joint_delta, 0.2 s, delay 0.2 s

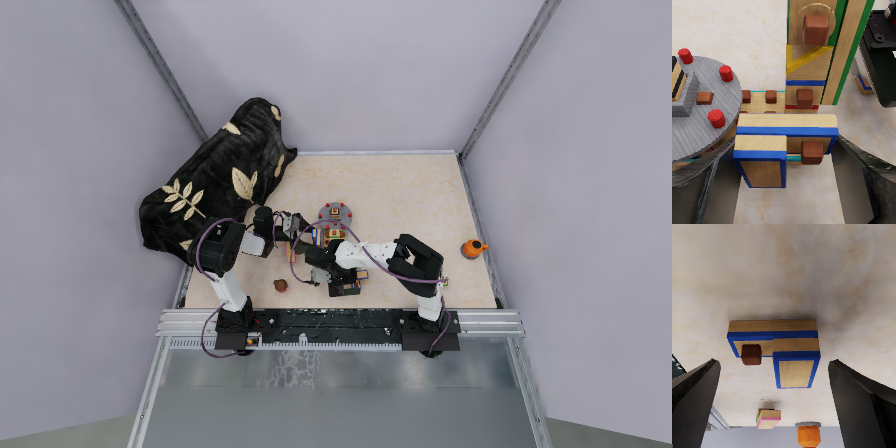R joints 66 109 70 -57 5 -29, 140 -65 36, 1 -14 -99, 99 10 0, 83. L joints -13 106 31 56 76 18, 277 74 87, 0 -100 -7, -100 0 2, 63. Camera -150 -21 979, 48 2 -88, 1 -100 -2

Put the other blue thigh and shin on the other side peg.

R503511481533501492501 L500500500500500500460
